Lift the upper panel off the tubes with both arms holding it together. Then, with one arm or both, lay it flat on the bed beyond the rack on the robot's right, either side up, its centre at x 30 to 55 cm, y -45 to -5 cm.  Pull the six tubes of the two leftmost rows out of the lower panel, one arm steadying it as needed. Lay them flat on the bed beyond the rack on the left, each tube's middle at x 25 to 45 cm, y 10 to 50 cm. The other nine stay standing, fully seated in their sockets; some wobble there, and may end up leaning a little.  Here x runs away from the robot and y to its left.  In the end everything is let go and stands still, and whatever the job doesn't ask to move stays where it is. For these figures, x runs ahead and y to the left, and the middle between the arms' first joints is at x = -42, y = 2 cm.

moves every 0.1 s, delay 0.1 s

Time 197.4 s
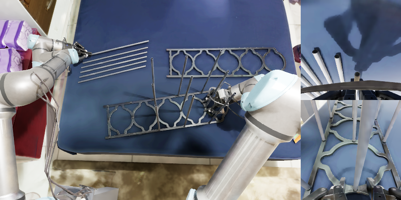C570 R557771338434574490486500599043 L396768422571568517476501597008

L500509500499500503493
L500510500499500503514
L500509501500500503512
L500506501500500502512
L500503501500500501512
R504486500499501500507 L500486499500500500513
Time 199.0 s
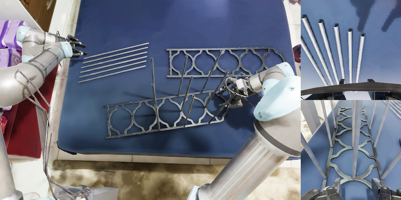C570 R571749340434574490486501599061 L396749417569570516476501597046

R502497500 L499495500
R501498500 L499496500
L499497500
hold
hold
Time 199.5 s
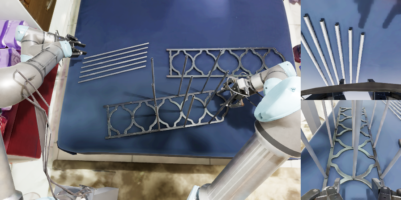C570 R572748340434574490486501599061 L395747417569570517476501597046

hold
hold
hold
hold
hold
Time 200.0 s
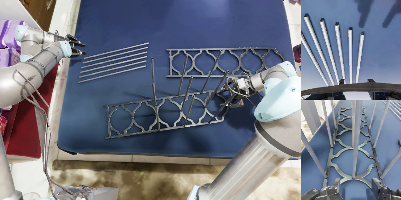C570 R572748340434574490486500599061 L395747417569570517476501597046

hold
hold
hold
hold
hold
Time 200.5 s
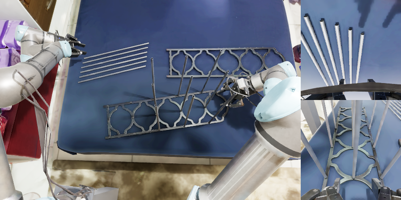C570 R572748340434574490486500599061 L395747417569570517476501597046

hold
hold
hold
hold
hold
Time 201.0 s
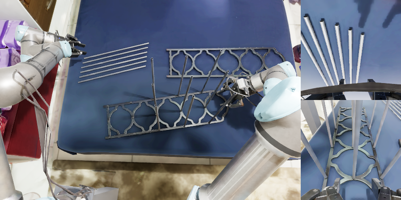C570 R572748340434574490486501599061 L395747417569570517476501597046

done
